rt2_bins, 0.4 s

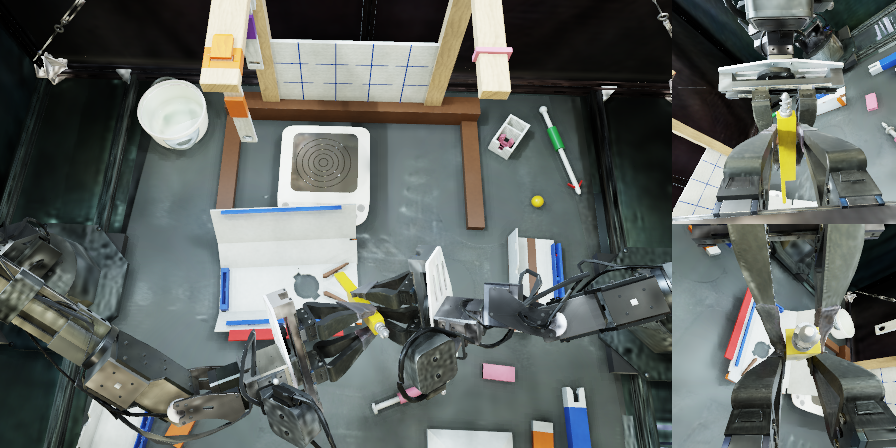R -40 -3 197, 13 88 -46, 70 24 67, 18. L -71 -9 231, 40 -91 -11, -71 -23 -67, 18. Camera -183 23 836, 36 2 -93, 5 -100 0

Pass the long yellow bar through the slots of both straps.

0 128 128 128 128 128 128 236 128 128 129 128 128 128 238
